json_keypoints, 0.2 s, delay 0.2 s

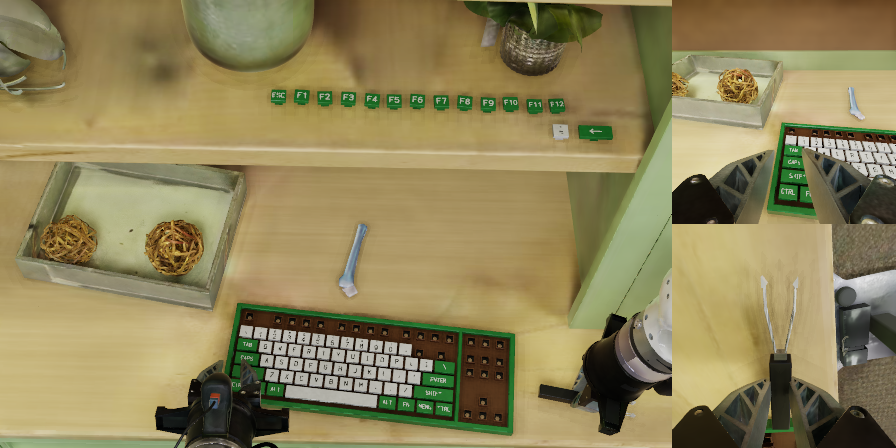R 483 -332 35, 6 26 -96, -98 21 0, 14. L 484 89 101, 88 -1 -47, -2 -100 0, 22. Camera 9 -17 1196, 53 -1 -85, 0 -100 2
{"right": {"points": [475.8, -362.8, 150.6, 499.4, -335.3, 34.9, 465.8, -328.1, 34.9]}, "left": {"points": [378.2, 91.2, 157.3, 483.9, 68.4, 101.3, 484.6, 110.5, 101.3]}}

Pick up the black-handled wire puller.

{"right": {"points": [472.4, -366.2, 142.2, 484.8, -334.9, 26.6, 464.8, -333.6, 26.6]}, "left": {"points": [378.2, 91.4, 157.4, 483.9, 68.5, 101.3, 484.6, 110.4, 101.3]}}
